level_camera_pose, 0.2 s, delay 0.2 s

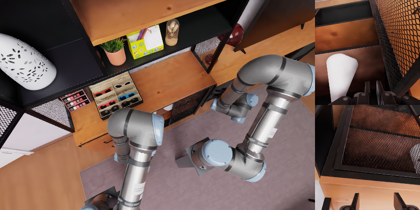R 440 1054 549, -43 72 54, -79 0 -62, 52. L -114 1136 268, -22 81 55, -95 -5 -31, 13. Camera 644, 0 92 39, 100 0 0
R610763387457572554421500438052 L472784317478581555405495469013

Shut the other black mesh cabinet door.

L466782311482586548404496471000
